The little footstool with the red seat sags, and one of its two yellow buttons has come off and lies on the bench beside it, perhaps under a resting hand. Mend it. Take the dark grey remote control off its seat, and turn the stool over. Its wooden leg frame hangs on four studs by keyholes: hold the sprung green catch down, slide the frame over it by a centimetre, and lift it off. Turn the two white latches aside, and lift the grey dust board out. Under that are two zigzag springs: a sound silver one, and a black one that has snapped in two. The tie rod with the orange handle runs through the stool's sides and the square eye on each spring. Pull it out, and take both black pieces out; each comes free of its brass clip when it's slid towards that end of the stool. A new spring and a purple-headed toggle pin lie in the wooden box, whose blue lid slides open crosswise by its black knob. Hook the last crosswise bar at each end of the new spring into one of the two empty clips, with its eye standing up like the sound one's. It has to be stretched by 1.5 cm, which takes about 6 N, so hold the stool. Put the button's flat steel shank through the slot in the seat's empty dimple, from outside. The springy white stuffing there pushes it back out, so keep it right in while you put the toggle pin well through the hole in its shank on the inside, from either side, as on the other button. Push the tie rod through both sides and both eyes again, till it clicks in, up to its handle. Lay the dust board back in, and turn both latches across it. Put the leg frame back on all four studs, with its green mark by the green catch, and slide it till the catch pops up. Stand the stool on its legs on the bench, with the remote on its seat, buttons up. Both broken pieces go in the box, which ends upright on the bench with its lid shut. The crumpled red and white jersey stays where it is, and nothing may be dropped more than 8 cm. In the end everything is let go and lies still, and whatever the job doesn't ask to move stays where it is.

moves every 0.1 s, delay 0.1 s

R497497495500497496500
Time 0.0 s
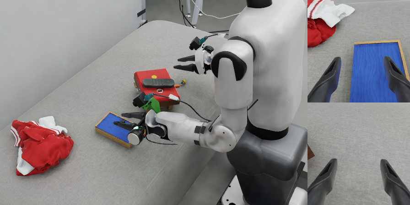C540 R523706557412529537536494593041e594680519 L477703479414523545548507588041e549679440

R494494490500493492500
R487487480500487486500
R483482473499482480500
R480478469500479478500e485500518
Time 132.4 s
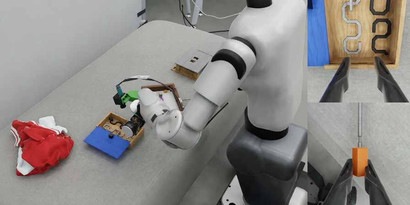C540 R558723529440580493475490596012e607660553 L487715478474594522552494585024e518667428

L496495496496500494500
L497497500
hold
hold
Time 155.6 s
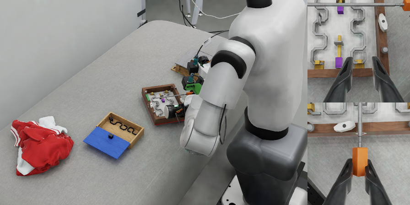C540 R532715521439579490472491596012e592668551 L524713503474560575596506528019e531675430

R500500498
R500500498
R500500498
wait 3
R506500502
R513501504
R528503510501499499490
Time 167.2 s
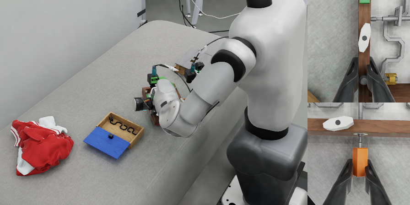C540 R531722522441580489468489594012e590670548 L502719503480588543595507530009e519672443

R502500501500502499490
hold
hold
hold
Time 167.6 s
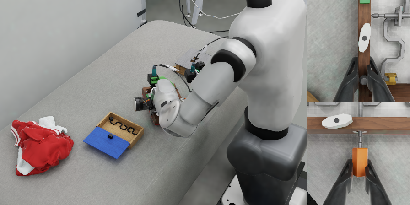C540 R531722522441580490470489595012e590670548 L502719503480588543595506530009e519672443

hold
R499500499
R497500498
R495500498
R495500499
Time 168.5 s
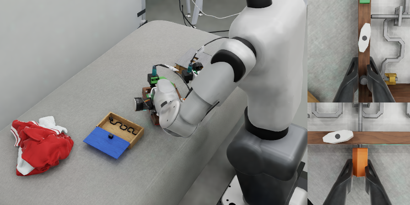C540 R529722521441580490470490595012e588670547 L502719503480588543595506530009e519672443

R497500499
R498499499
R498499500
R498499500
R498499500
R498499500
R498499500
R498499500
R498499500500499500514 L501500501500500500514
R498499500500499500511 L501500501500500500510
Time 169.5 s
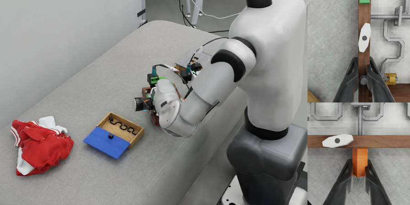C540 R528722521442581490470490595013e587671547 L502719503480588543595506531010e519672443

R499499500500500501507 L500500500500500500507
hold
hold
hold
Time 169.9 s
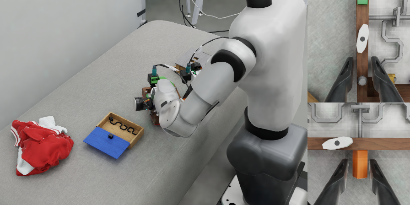C540 R528722521441580490470490595022e587670547 L503719503480588543595506530019e519671442

R504494500 L500493498
R509488501 L501487497
R517480507 L495481489501495499500
R523474511 L489476482502491499500
R529470523500504498500 L476483471503483499500
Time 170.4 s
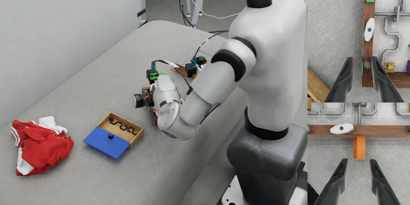C540 R533715522441580490469490595022e592666552 L501713500479588542594505535019e518670438

R532467533499507497500 L465492462505475499500
R521478547497518494493 L460495458505473499500
R509489557496528490493 L460495457505473498500
R500494561496533490500 L463495461504475498500
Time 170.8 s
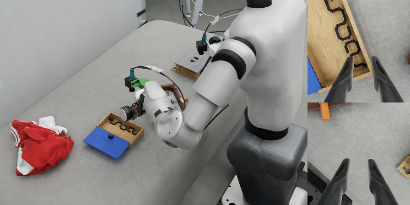C540 R543704539446584498489496599017e601654560 L487708485466586539576500565019e518667428

R496497562495534490500 L467495464504477499500
R495498558495532490500e494503500 L477497475503484499500
R495498554495530491500e490508499 L486499484501490499500
R497500536496521494500 L493499493501495500500
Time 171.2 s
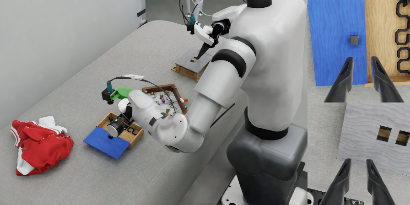C540 R542703564464592514537501593015e600651562 L475707472458585533554495584019e519665423

R497499522498513497500 L498500498e504504501
R499499510499506498500 Le504504501
R499499503
hold
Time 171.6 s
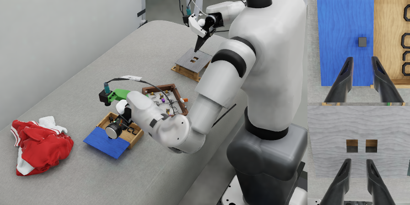C540 R541703572471594517552501585015e597653562 L474707471457584532552494585019e520666423

hold
hold
R501507500 L497507502
R500513501 L495515504
R500520501 L494519507
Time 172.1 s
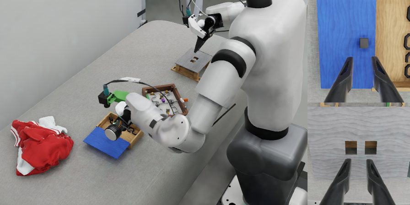C540 R541704573471594517552501585015e597654561 L473709471457585532551494586019e520666425

R499525501500499501500 L493522507499501500500
R499521500 L496518506
R500514499 L498514504
R500510500 L502507506
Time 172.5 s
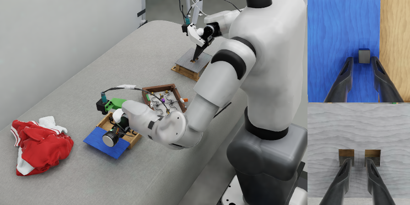C540 R540713573470594517552501586015e595658559 L471717473457585531552495585019e519669430

R500509500 L505500510
R500505499 L509498515
L511498519
L512498520
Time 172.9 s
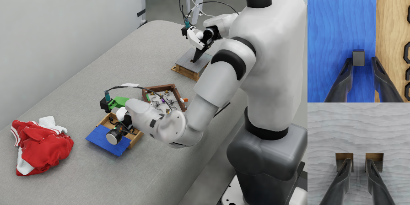C540 R540716573470594517552501586015e594659558 L474718478457585531552495585019e520670433

L511498520
L511498520
L511498520
L509498517
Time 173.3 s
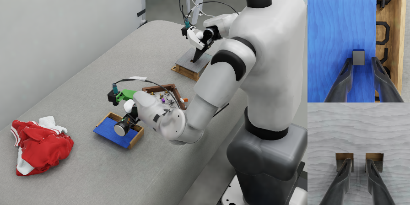C540 R540716573470594517552501586015e594659558 L478718486457585531552495585019e521672437

L507498514
L503493505
L501488499e504502497
L501480492e506501490
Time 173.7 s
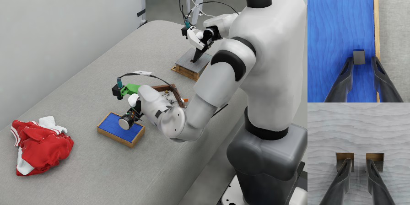C540 R540716573470594517551501586015e594659558 L481716489457585531552495585018e521672438

L506474491
L505479491
L504486493
L502493496
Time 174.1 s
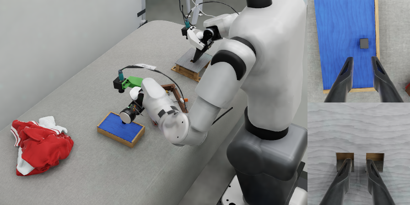C540 R540716573470594517551501586015e594659558 L483707486458585532552495585018e523672434

L499498499e504503501
Le504503502
hold
hold
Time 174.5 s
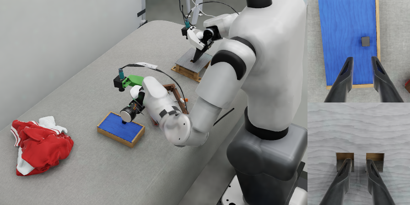C540 R540716573470594517551501586015e594659558 L483706486457585531552495585018e523672433

hold
R500500500500500500485
R500500500500500500485
R500500500500500500491
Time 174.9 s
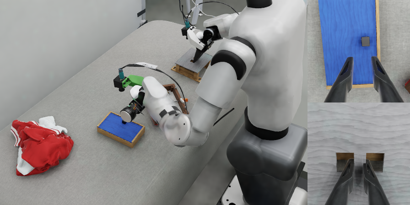C540 R540716573470594517551501586009e594659558 L483706486457585531552495585018e523672433

R500500500500500500492
R500500500500500500492
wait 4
R499494499 L506499502502505502481
R499488498500499500492 L511498504503509504481
R497488482501491499492 L521498508506518506494
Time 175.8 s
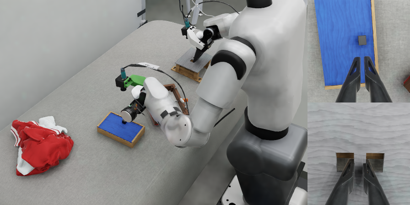C540 R540714572470594516551501586009e594659558 L484705487457583535556494582003e524672432

R494492466503483499492 L529497512508526509500
R492496453503478499492 L534497512509528509500
R490497446503475498492 L535497513509529510500
R489498443503473498492 L536497513509530510500
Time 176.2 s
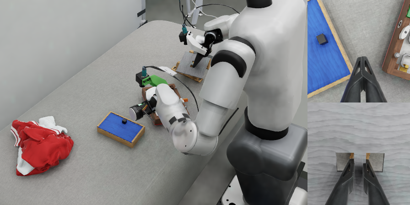C540 R538711556468594512526496596009e594659558 L497703492465572560584495554000e528672426

R489498443503474499492e485516488 L536496512509530510500
R488498444504474499492e481519484 L534496512509528510500e504499495
R488498442503474498492 L533496512509527509500e502500498
R474499450502480499492 L525498508506520506500
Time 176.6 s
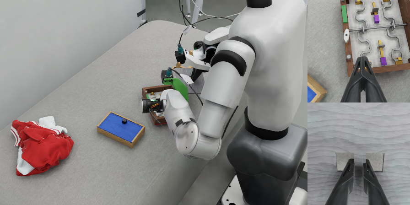C540 R533711532468595505486490599009e585665553 L512702498487557581599505513000e529670422

R462500458501485500492 L515499505504513504500
R459501472501492500492 L507499503502506502500
R459502483
R472505491
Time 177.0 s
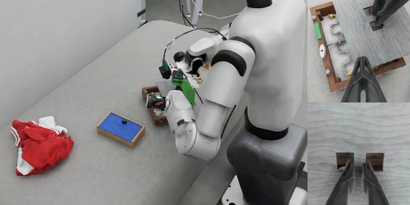C540 R518712517468595501469489594009e570669544 L517701499497553585599510497000e529670422

R484507496
R493510500
R497510501
R500506501
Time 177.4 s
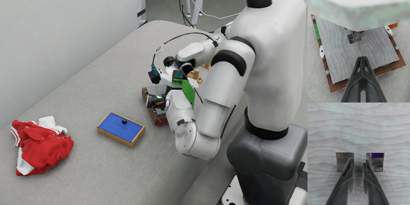C540 R512715515468595501469488594009e565669538 L517701499497553585599510497000e529670422

R501502500
R501501500
R501501500
R501502500
R501501501
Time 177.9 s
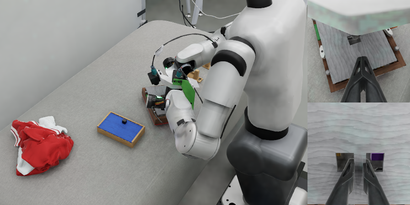C540 R511716515467595501469488594009e564669538 L517701500497553585599510497000e529670422

R501501501
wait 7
R502500501
R503499501
R501498500
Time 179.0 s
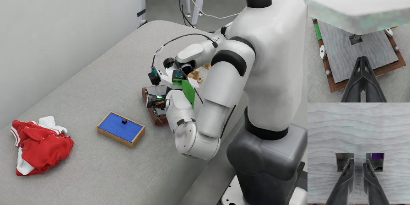C540 R512716515469595501469489594009e565669538 L517701499497553585599510497000e529670422

R499499500501502498492
R499500500502503496492
R498501499
R498501499
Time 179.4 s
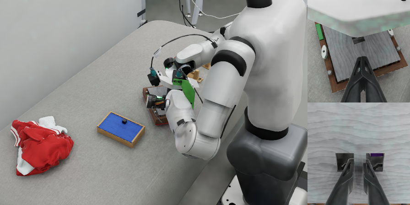C540 R513717516473596503471488595009e564669537 L517701499497553585599510497000e529670422

R498500499
R498501499
R498501499
R500500500
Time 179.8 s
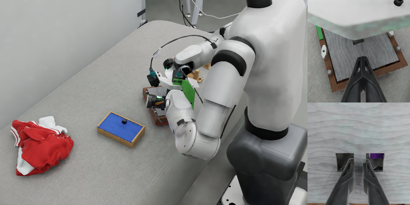C540 R513717516473596504471488595009e564669537 L517701499497553585599510497000e529670422

hold
hold
R499498499
R499497499
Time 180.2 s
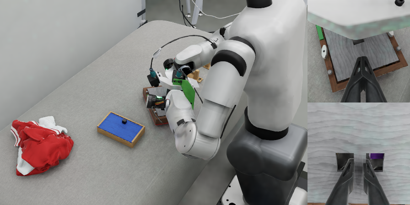C540 R513718516473596504471488595009e564669537 L517701499497553585599510497000e529670422

R498498499
R498498499
R498498499
R498499499
R498499499499500503492
R498500500499500504492
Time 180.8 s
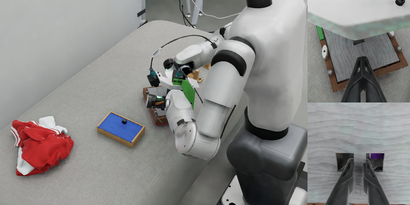C540 R513717516472596503471488595009e564669537 L517701499497553585599510497000e529670422

R499501500499500504492
R499502500499500503492
R500500500500500500492
R500500500
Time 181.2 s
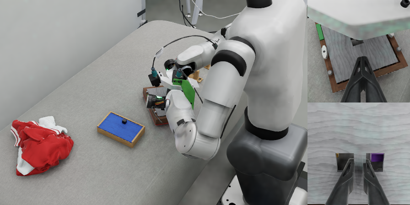C540 R513718515469595502471488595009e565670537 L517701499497553585599510497000e529670422

hold
hold
hold
hold
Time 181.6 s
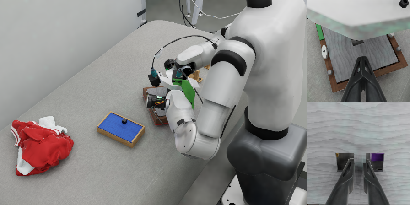C540 R512718515469595502471488595009e565669537 L517701499497553585599510497000e529670422

hold
R500500500500500501514
R500500500500500501507
hold
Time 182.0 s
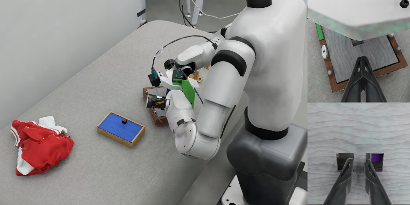C540 R512718515469595502471488595015e565670537 L517701499497553585599510497000e529670422

hold
hold
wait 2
R501492500
R503485500
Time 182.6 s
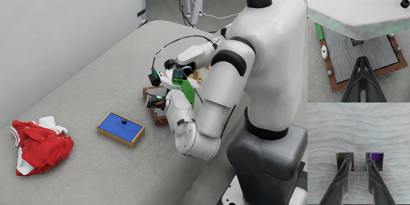C540 R513717515469595502471488595016e566669538 L517701499497553585599510497000e529670423

R517480508 L499502502496497499500
R531478515 L499505504491494498500
R543482523500501500500 L500510509484489496500
R550485528499502500500 L500514512477485494500
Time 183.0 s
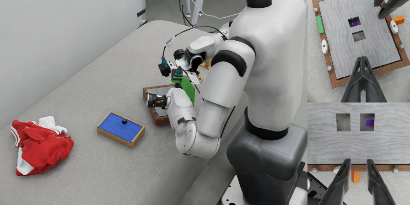C540 R522709519468595502471488595016e573667546 L517704500492563577600508504000e529672426

R546491539499510501510 L500513513476484493500
R540496547498516502510 L500513513476484494500
R531501553497522503505 L501510511483488496500
R523504558497527504500 L501505508490493497500
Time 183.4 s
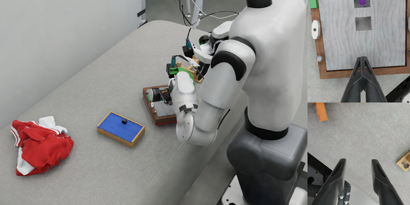C540 R540705537465594504489491599025e593660558 L516710505484587547597505525000e530676439

R520506561497529504500 L500503503495497498500
R519506561497529504500 L500500502
R517506556497527504500e517493497
R516506552497525504500e512499495
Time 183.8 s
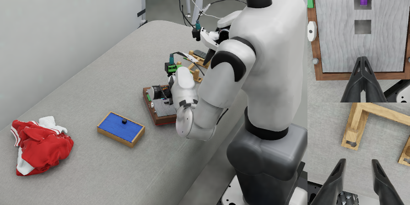C540 R548707562463592515531497595025e604651560 L516711506484590540596504529000e530677444

R512505536497518503500
R507502523498511502500
R503501510499505501500
R501500502
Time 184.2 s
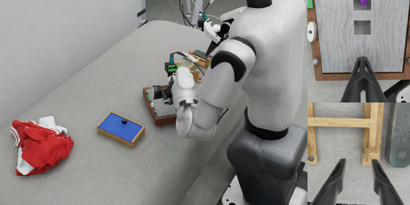C540 R552709576463591520552502585025e607651559 L516711506484590541596504529000e530677444

hold
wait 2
R502506502 L507502504
R504512503 L513503507
R506519503 L527505514500500501500
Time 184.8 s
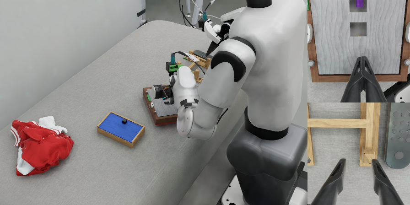C540 R553710577463590521553502585025e607652559 L518711507483590541596505529000e531677445

R506522504 L537507519
R502519503 L531509516
R498516501 L520511510
R497513501 L509512505
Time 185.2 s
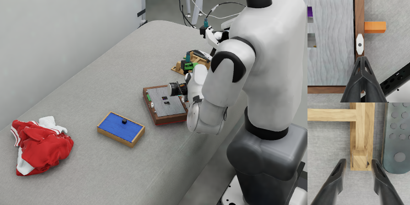C540 R554718578463591521553502585025e605656557 L530714514482590540595506529000e537678451

R497511501 L502513502
R498506500 L497508499
R499502499 L493501497
L490499496e488498497
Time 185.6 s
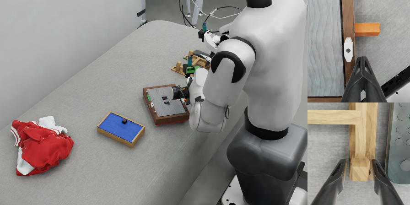C540 R554722578463591521553502585025e603659556 L530718514483590540596505529000e538679452

L489499496e487497497
L490499499
L492499501
L496494499
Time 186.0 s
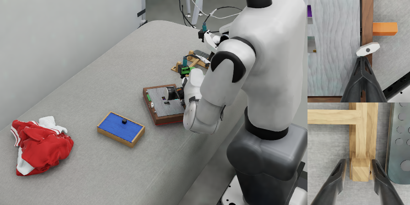C540 R554722578463591521553502585025e603659556 L527718513483590540596505529000e534678451

L499490497
L490490495
L480492492
L465493488
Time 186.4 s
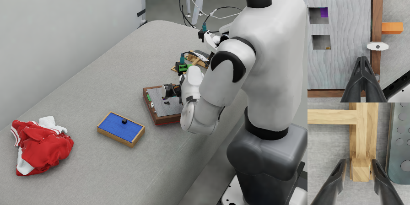C540 R554722578463591520552502585025e603659556 L524714512483590540596505529000e531677449

L454495485
L452495486
L456496487
L470502492
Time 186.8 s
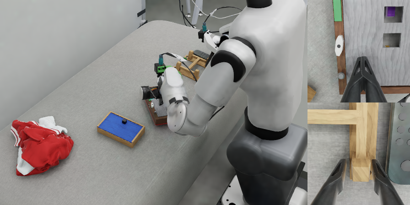C540 R554722578463591520552502585025e603659556 L506712506483590540596505529000e524674445

L482507496
L492509498
L497510500
L504506502
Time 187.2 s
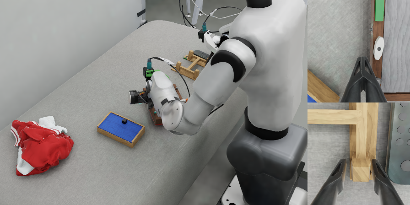C540 R554722578463591520552502585025e603659556 L499715505483590540595505529000e522673445

L509502503
L511501502
L511501502
L509501503
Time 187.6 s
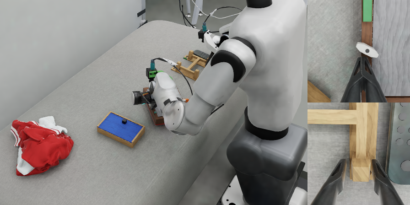C540 R554722578463591520552502585025e603659556 L502716506482590540595506529000e523674446

L507501505
L505494501
L504488497
L516489497
